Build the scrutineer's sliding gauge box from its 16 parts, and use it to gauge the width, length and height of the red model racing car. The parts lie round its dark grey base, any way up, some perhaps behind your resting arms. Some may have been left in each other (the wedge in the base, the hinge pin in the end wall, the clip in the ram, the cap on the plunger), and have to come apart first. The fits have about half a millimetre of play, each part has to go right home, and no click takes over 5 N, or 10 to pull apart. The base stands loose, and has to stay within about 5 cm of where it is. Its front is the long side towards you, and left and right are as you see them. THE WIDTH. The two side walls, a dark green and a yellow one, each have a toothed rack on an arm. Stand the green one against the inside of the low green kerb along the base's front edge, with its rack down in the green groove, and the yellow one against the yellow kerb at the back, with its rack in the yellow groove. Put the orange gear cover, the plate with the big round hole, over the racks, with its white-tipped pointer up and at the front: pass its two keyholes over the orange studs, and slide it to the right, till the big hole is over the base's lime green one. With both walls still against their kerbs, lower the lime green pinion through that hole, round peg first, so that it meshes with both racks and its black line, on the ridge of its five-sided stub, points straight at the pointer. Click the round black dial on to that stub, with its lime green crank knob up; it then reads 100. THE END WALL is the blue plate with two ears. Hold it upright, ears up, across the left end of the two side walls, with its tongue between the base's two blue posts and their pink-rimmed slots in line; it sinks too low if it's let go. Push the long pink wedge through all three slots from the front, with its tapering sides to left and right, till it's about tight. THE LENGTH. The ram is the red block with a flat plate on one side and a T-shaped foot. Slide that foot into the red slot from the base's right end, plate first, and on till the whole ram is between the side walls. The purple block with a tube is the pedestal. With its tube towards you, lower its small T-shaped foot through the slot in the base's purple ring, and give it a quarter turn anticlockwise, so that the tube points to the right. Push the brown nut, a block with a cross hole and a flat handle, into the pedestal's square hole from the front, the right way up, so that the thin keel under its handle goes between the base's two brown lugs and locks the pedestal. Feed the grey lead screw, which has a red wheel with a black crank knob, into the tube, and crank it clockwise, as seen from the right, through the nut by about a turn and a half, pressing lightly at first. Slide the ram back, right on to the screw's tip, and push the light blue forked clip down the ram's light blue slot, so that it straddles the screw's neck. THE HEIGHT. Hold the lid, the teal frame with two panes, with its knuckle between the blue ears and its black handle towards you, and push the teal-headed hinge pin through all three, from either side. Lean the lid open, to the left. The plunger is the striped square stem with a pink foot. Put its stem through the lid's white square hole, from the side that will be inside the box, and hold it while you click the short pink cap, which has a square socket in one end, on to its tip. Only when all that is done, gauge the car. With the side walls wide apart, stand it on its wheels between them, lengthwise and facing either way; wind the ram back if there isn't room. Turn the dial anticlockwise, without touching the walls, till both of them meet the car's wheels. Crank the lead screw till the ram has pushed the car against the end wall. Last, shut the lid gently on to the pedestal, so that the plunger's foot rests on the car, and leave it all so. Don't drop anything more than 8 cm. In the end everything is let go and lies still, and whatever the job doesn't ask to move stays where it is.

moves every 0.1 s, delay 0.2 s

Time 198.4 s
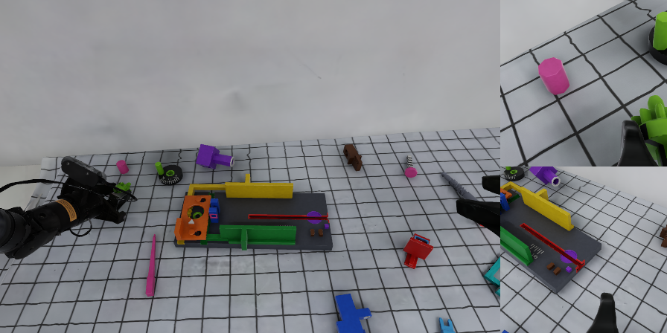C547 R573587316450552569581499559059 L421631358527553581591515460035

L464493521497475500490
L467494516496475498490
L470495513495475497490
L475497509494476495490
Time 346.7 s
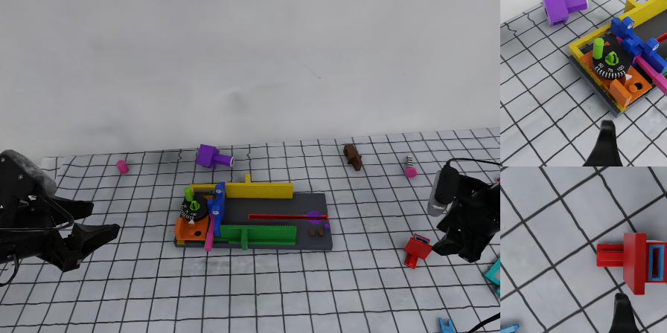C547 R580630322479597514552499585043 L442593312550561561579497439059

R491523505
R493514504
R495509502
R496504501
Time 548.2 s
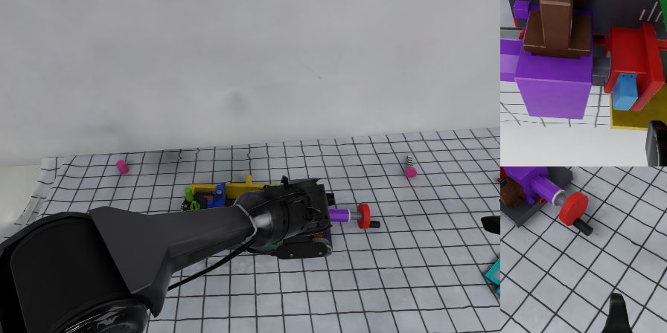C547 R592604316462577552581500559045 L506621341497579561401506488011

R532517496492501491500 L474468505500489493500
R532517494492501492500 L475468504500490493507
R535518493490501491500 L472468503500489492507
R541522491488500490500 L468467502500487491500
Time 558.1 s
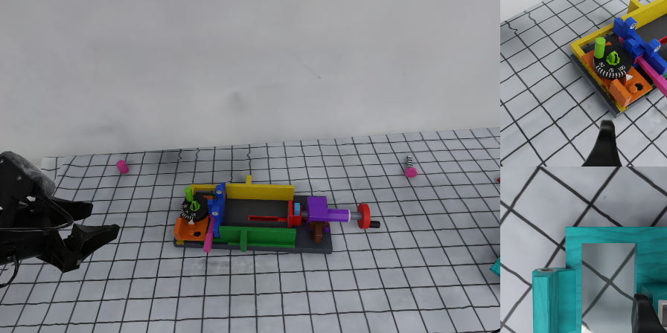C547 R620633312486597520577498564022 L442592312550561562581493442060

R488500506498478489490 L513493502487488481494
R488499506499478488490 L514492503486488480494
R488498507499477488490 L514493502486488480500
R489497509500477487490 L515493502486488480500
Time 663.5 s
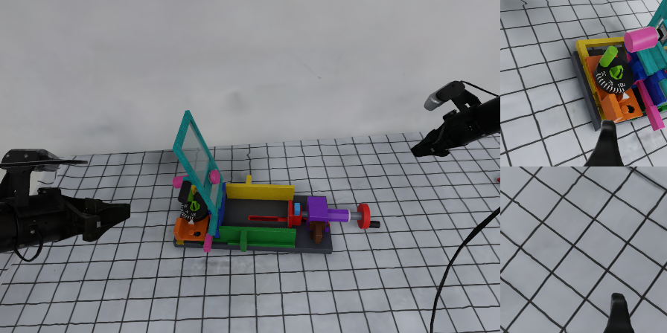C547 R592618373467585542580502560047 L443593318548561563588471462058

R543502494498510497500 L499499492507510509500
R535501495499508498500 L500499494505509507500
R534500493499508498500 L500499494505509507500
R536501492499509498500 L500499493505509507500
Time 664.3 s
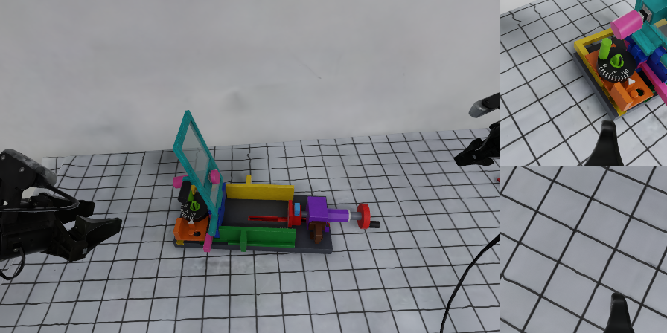C547 R615622367478588542590502544047 L441593313549561562582492444058

R542501486498510497500 L501499496503505503500
R534500489498508498500 L502499497502504502500
R533500488498508498500 L502500498
R535500486498509498500 L502500499
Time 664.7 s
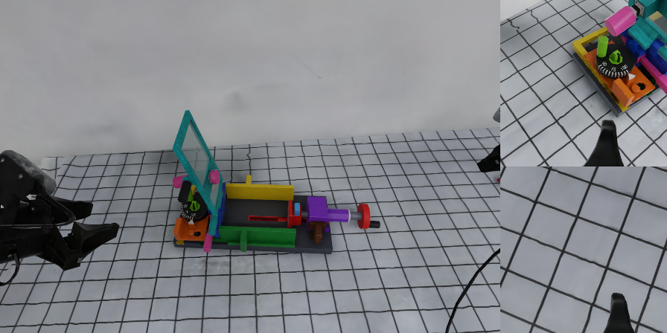C547 R626623362483589541593501536047 L441593312549562562580497440058

R540499483499510497500 L502500499
R533498487499508498500 L502500500
R531499486499508498500
R528499486499508498500
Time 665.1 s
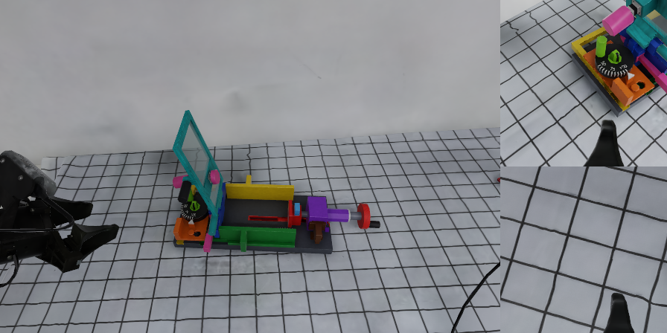C547 R637624357488591540596501527047 L441593312549562561579497439058

R528498486499508498500
R525498487499507498500
R521497489499505498500
R515497493500504498500
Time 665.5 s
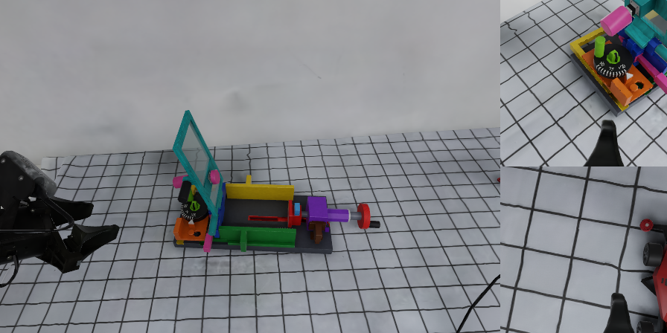C547 R645625352492592539598501519047 L441593312549562561579498439058

R513497494500503499500
R511497496500503499500
R511497496500503499500
R511497496500503498500
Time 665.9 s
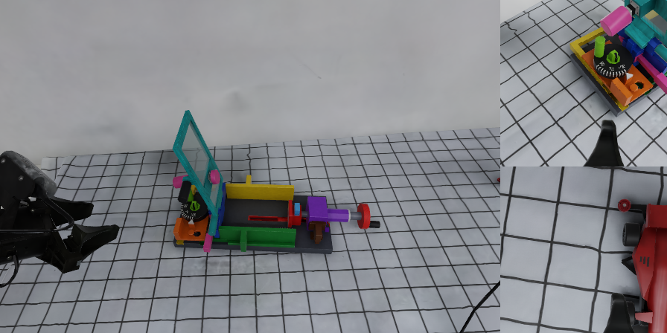C547 R648626349493592538599501516047 L441593312549562561579498439058

R511496496500503498500
R511496496500503498500
R509496497
R506496499
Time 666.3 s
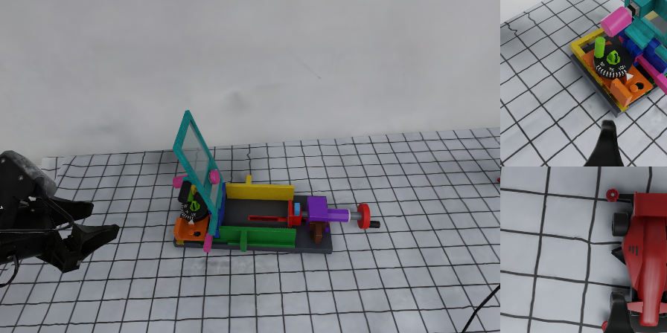C547 R651626347495593537599500513047 L441593312549562561579497439058

R504496501
R504496501
R503496501
R503496501
R503496501
R503496501
R502496502
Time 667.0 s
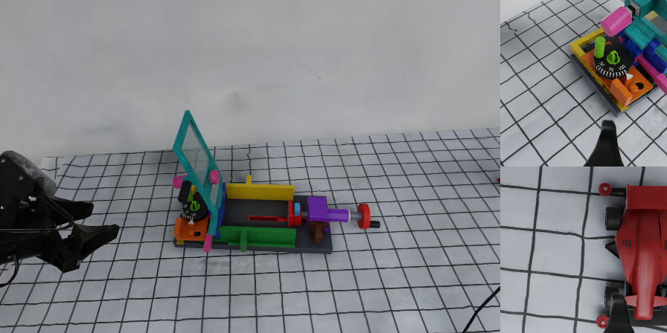C547 R652626347495593537599500512047 L441593312550562561579497439058

R502496502
R501497501
hold
hold
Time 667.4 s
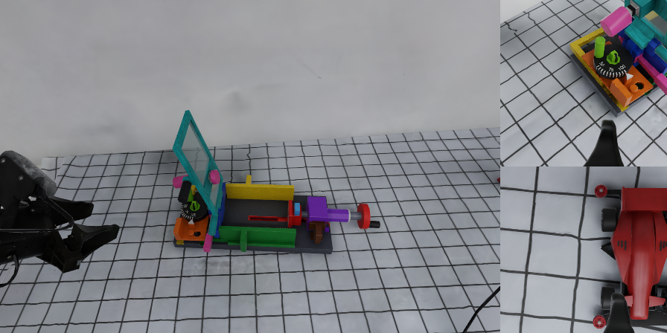C547 R652626347496593537599499512047 L441593312550562561579497439058

hold
R499503502
R499507504
R499516507
R498526511
R498533514501500500500
R498535515
R496530514
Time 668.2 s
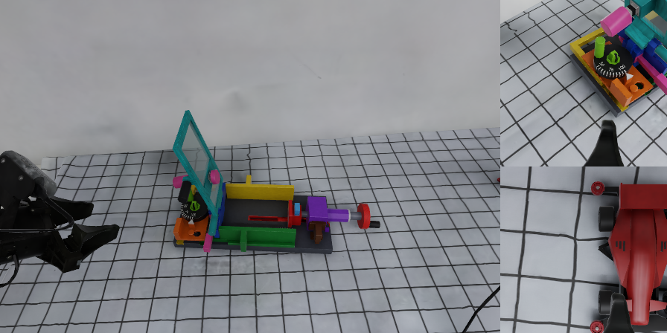C547 R653632349497593537599499511047 L441593312550562561579497439058

R495526513
R495518510
R496512508
R497507506
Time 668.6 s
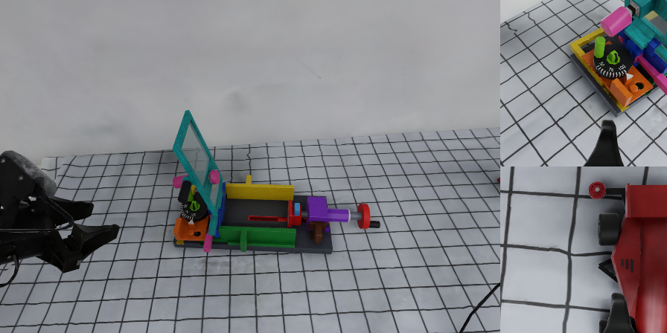C547 R652640351496593537599500511047 L441593312550562561579497439058

R498504505
R498503505
R497503505
R497503505502500500460
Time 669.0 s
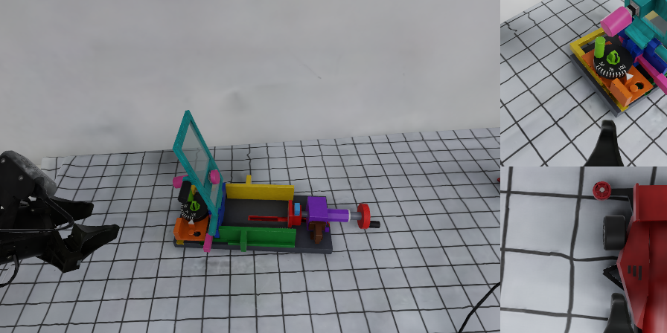C547 R652640352496593537599500511047 L441593312550562561579497439058

R498502504501500500460
R498502502500500500462
R498503500500500500462
R499503499500500500461
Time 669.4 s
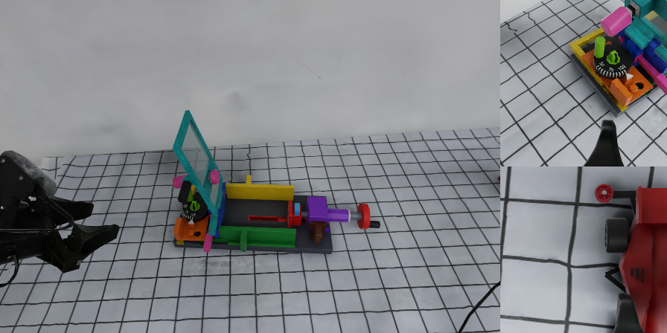C547 R652640353497592538599499511040 L441593312550562561579497439058

R499497499
R498492497
R499483497
R499474496
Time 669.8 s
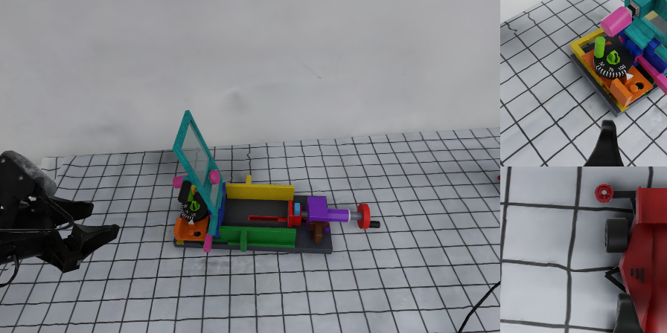C547 R652640353497592539599499510040 L441593312550562561579497439058

R499475497
R500478499
R501485500
R502488501
R502489501
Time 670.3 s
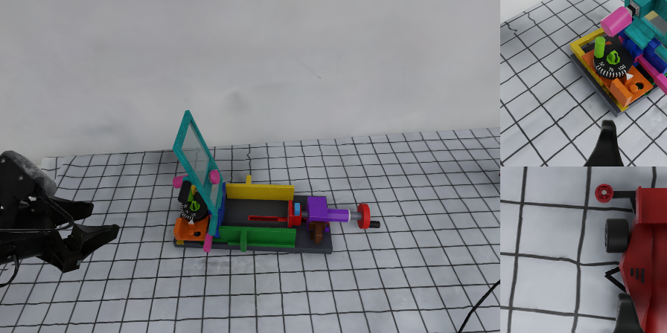C547 R651636352496592538599500511040 L441593312550562561579497439058

R502489501
R501491500
R500494500
R500497500
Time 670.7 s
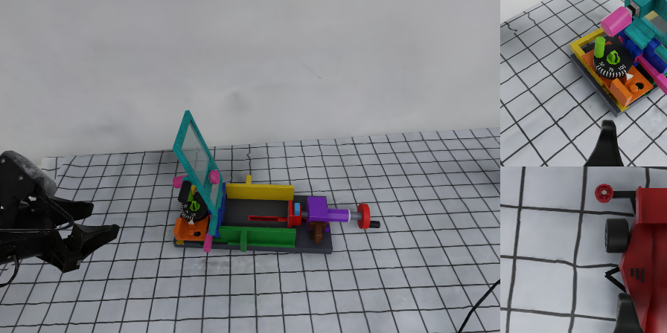C547 R652634353497592538599499511040 L441593312550562561579497439058

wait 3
R493497504500498499490
R485495509500496498490
R474492514501493497490
R464490518501491497490
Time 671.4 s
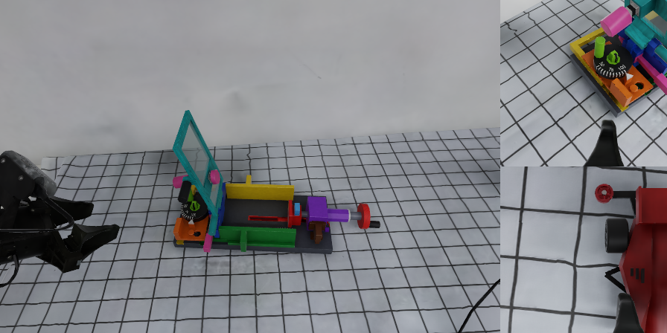C547 R651633353497592538599498512040 L441593312550562561579497439058

R460490518501490497490
R460491516501490497490
R461491515502490496490
R461491515502490496490
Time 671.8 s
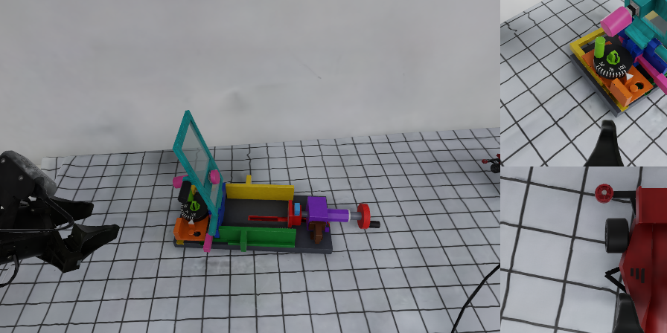C547 R638629360495592539597495524040 L441593312550562561579497439058

R475494510502494497490
R474495509502494497490
R471494509503493497490
R464493511503491496490
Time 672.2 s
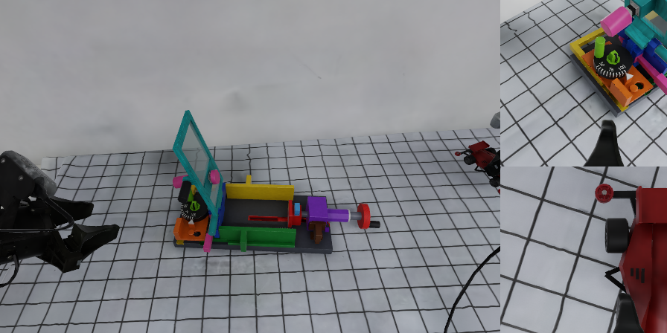C547 R626625364494592540594492534040 L441593312550562561579497439058

R472495510503493497490
R471496509502493497490
R468497508502492496490
R463497508502491496490
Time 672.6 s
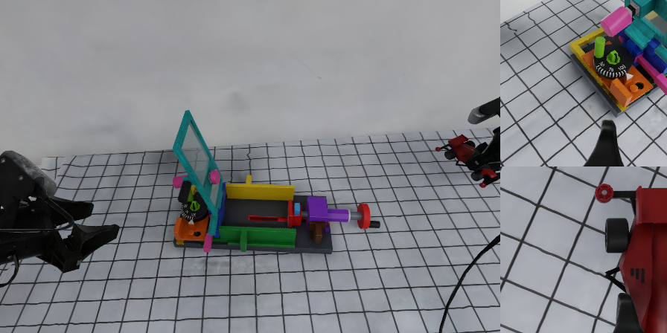C547 R615623367492591541590489543040 L441593312550562561579497439058

R472498507502493497490
R470499506503493498490
R467500505503492498490
R462500505503491497490
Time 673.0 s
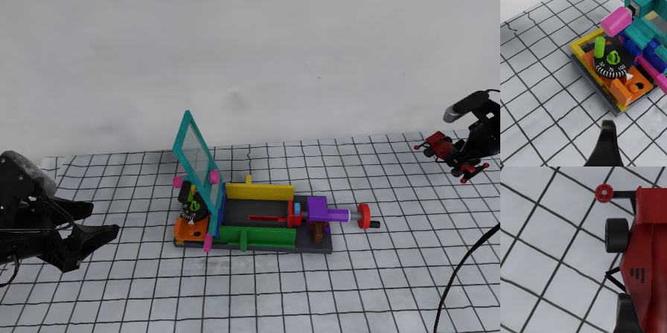C547 R605621368491591541585486551040 L441593312550562561579497439058

R471500505502493497490
R469500504502492497490
R467500503502491497490
R462499502503491497490
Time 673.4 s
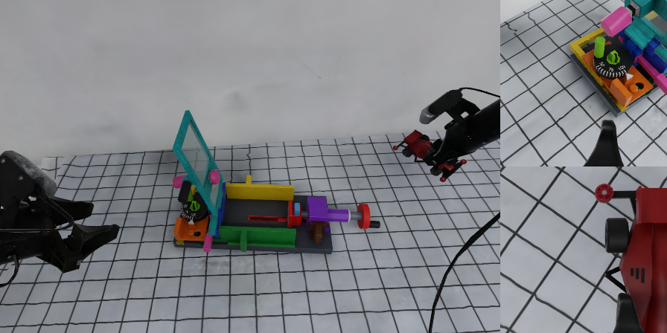C547 R592621369488590541579483559040 L441593312550562561579497439058

R470500502503493498490
R469500501503493498490
R466500500503492498490
R461499499503490497490
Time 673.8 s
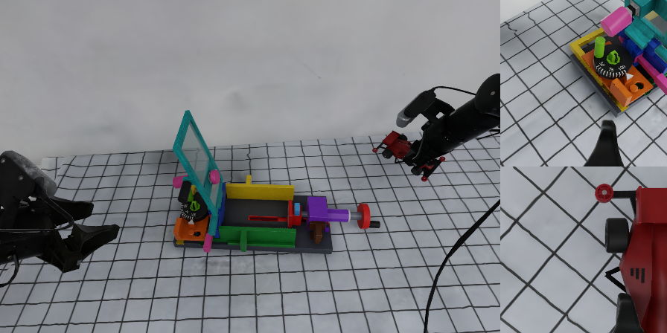C547 R581620369486590541573481566040 L441593312550562561579497439058

R470499499502493498490
R470500498502493498490
R467500496503492498490
R462500495503490498490
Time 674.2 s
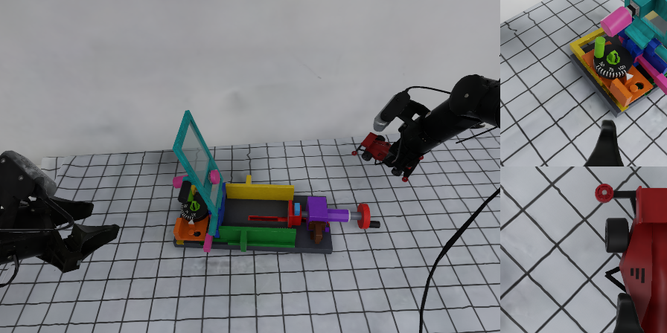C547 R570620368484590541565479573040 L441593312550562561579497439058

R470500496503493499490
R470499495503492499490
R467499493503491498490
R462498492504490498490
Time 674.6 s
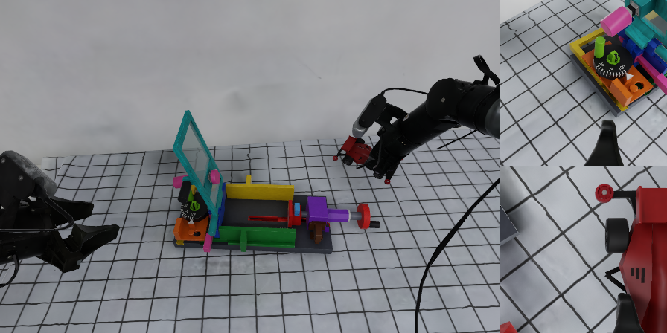C547 R559619366481590540558477578040 L441593312550562561579497439058

R470499494504492498490
R470500492504492499490
R468499490504492499490
R463499488504490498490
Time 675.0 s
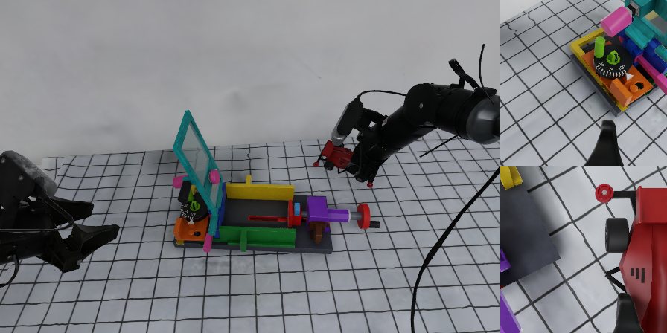C547 R547618362478589540548474584040 L441593312550562561579497439058

R471499492503492499490
R471499490503492499490
R469499488503492499490
R465498485504490499490
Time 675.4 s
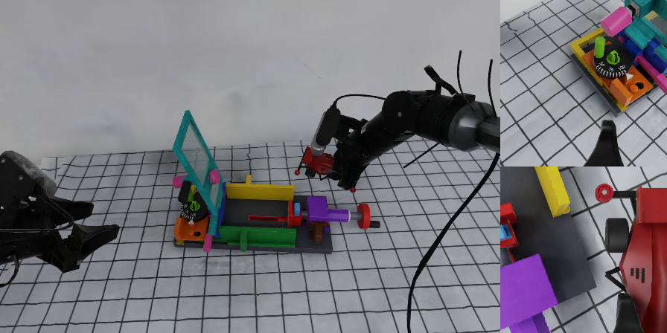C547 R536617358475589539539472588040 L441593312550562561579497439058

R471499489504492500490
R472499487504492500490
R469498485504491499490
R465498482504490499490
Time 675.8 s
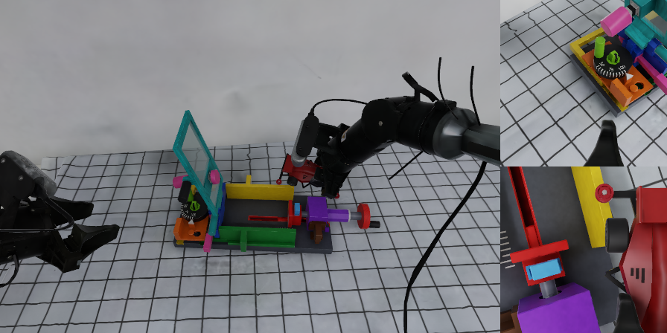C547 R527617354472588539531470590040 L441593312550562561579497439058

R473498486504492500490
R474499484504492500490
R471499482504491500490
R469498480504490500490
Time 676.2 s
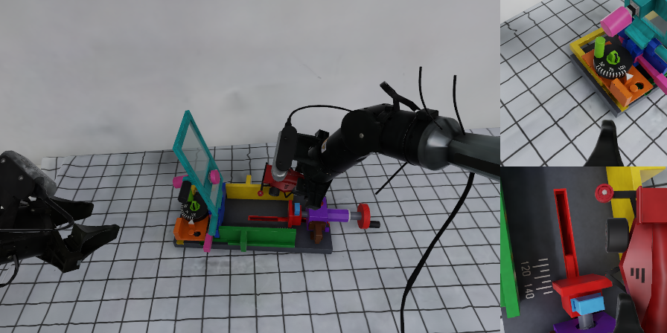C547 R517616348469587538521467592040 L441593312550562561579497439058

R475499485503492500490
R478502489502494501490
R480504492501494501490
R481505493500495501490
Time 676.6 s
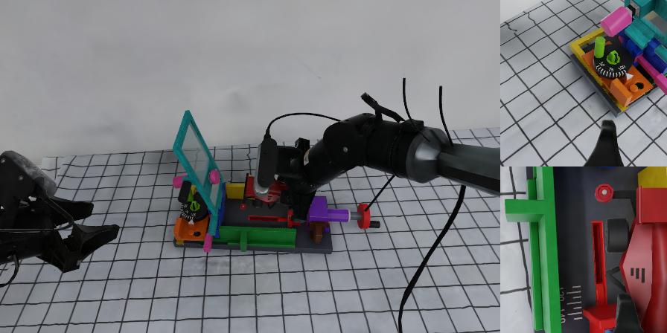C547 R508615341466587536511466593040 L441593312550562561579497439058

R484506495500496500490
R487509500498497501490
R490511504496498501490
R493513505495499501490
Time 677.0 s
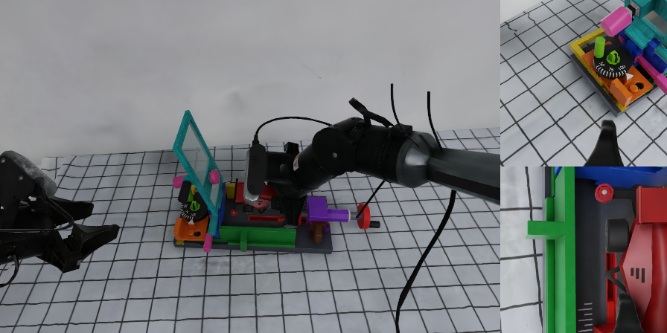C547 R504616339464587535508465594040 L441593312550562561579497439058

R494513504495499500490
R497511505496500500490
R497511506496500500490
R498511506496500500490
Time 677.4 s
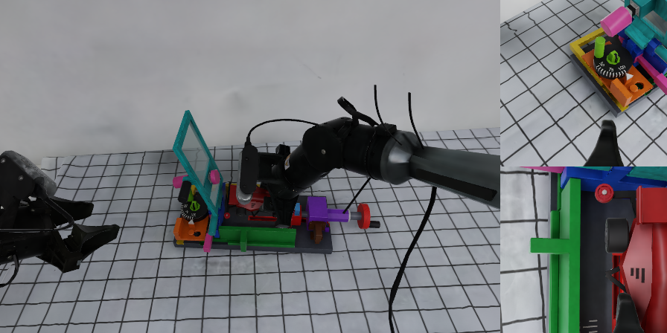C547 R501618340463588530506470595040 L441593312550562561579497439058

R499510505496500500490
R500508504
R500507503
R500505502
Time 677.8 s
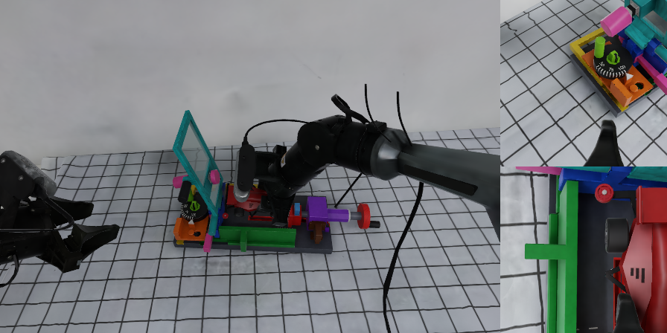C547 R500620341463589527506473596040 L441593312550562561579497439058

R501505502
R501505502
R501505502
R501504501
R500503501
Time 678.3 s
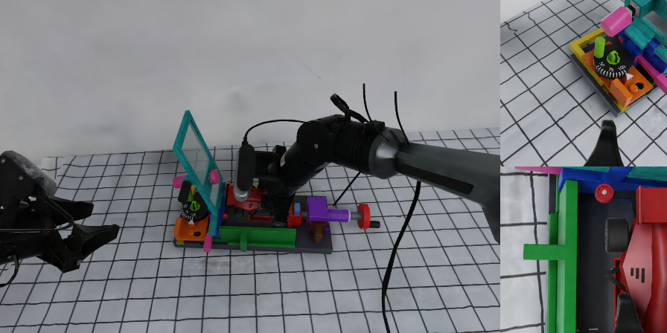C547 R500621342463589527506474596040 L441593312550562561579497439058

hold
hold
hold
hold
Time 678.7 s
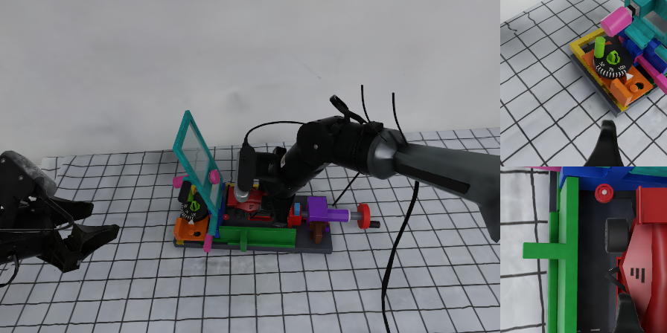C547 R500621342464589526506474596040 L441593312550562561579497439058

hold
R499503502
R498507503500501501490
R498515504495501502490
R499520503489500502490
R500515502490500501490
R501514498489499500490
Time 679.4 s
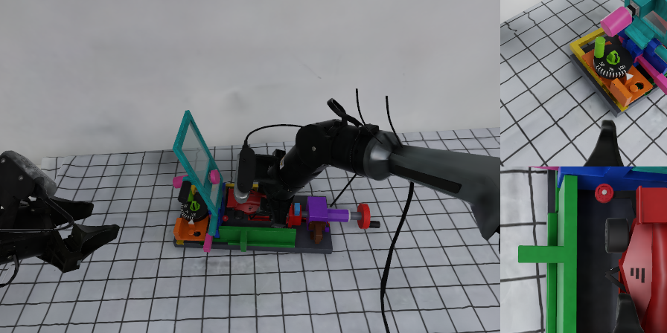C547 R500625343462590523508478597040 L441593312550562561579497439058

R500513497489499500490
R499513497489499500490
R500509496492499500490
R501508496493499500490
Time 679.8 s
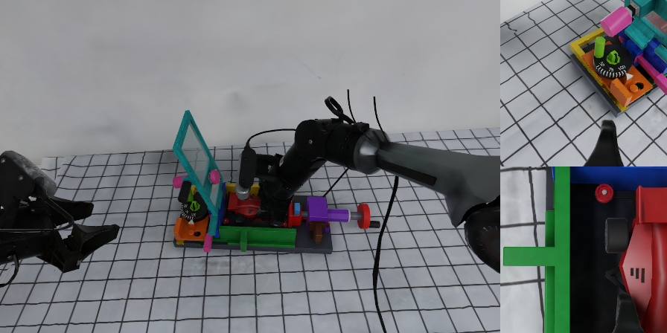C547 R500631344462591512508490599040 L441593312550562561579497439058

R500507496494499500490
R500508496494499500490
R500509496494499500490
R501508496495499500490
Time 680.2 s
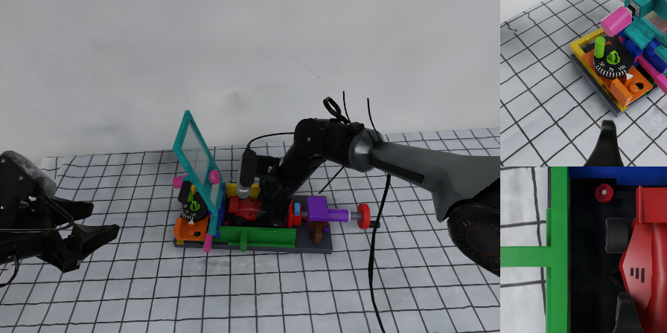C547 R500633344461592508508495600040 L441593312550562561579497439058

R501506497497499500490
R501504496
R501504496
R501504495497499499490
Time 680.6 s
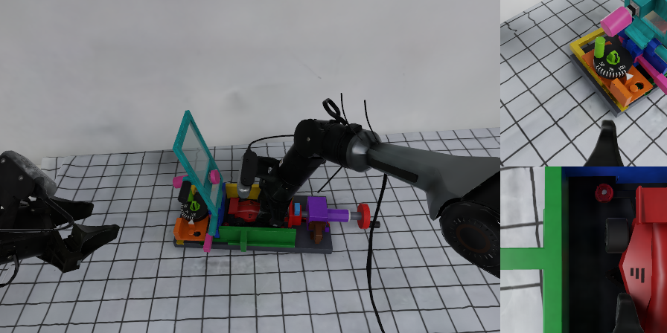C547 R500634344460591506508497600040 L441593312550562561579497439058

R501504495497499499490
R501504495497499499490
R501504495
R501504496
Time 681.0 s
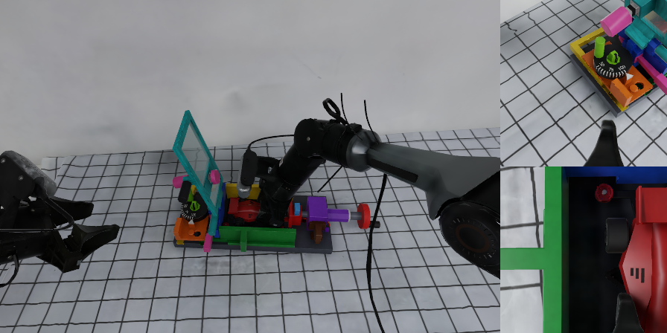C547 R500634344460591506508497600040 L441593312550562561579497439058

R501503496
R501503496
R501503497
R501503498
